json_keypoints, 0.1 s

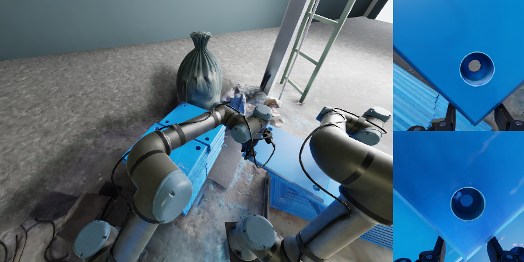R 355 -855 488, -1 3 -100, 100 9 0, 50. L 376 -358 495, -1 0 -100, -99 -10 1, 46. Camera -126 -62 1236, 68 -3 -73, -4 -100 1
{"right": {"points": [356.3, -858.1, 608.2, 320.5, -857.9, 488.4, 390.5, -851.9, 488.1]}, "left": {"points": [376.4, -357.3, 614.7, 342.5, -361.0, 494.9, 408.6, -354.3, 494.5]}}

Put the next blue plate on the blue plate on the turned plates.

{"right": {"points": [346.8, -869.4, 608.4, 326.1, -867.1, 488.5, 366.1, -863.6, 488.4]}, "left": {"points": [366.5, -373.7, 618.1, 349.3, -376.9, 498.2, 383.2, -373.8, 498.1]}}
